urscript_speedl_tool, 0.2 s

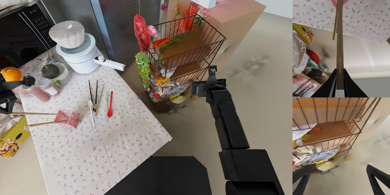R 287 524 390, 7 56 83, 99 -14 1, 99. L -485 411 189, -24 92 -31, 79 0 -61, 11. Base. Camera 733, 0 86 50, 100 0 0

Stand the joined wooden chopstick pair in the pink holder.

speedl(in_tool([0.000, 0.000, 0.000, 0.00, 0.00, 0.00]), a=5) # right
rq_move(3) # right
speedl(in_tool([0.089, 0.004, 0.037, -0.01, -0.24, -0.06]), a=5) # left
rq_move(255) # left
set_base([0.000, 0.000, 0.01])
